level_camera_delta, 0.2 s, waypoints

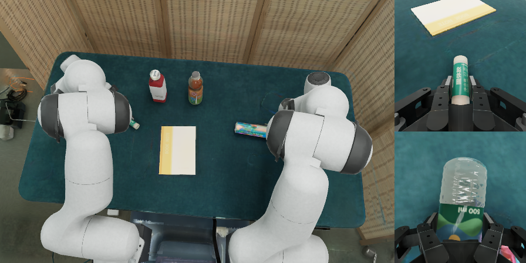R 511 1153 503, 30 95 -11, -33 -1 -94, 63. L -284 1166 532, 60 67 -44, -58 -2 -82, 24. Camera 1188, 1 93 38, 100 -1 0

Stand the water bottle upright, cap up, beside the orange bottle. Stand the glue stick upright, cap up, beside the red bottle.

R505491505501500501460 L502486497502501502476
